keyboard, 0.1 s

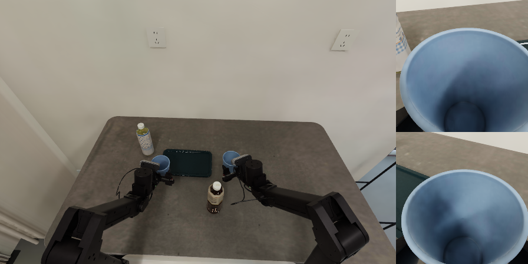R 155 736 487, -37 46 80, 91 1 41, 73. L -163 744 464, 22 47 86, 97 0 -25, 71. Camera 840, 0 73 68, 100 0 0

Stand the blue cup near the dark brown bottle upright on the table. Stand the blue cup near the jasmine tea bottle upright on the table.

R> d13 s10 e1 x41 L> a8 r1 s9 x41
